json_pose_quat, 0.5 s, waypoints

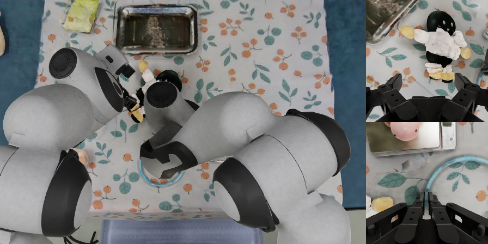R 391 54 25, 0 1 -100, -99 11 0, 6. L 496 177 120, 24 -24 -94, -71 -71 0, 85. Camera -1 -19 1278, 34 2 -94, 6 -100 0
{"right": {"position": [0.391, 0.054, 0.025], "rotation": [0.003, -0.668, 0.744, 0.005], "gripper": 0.006}, "left": {"position": [0.496, 0.177, 0.120], "rotation": [0.067, 0.910, -0.377, 0.159], "gripper": 0.085}}

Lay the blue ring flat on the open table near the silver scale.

{"right": {"position": [0.390, 0.051, 0.030], "rotation": [0.001, -0.668, 0.744, 0.002], "gripper": 0.000}}
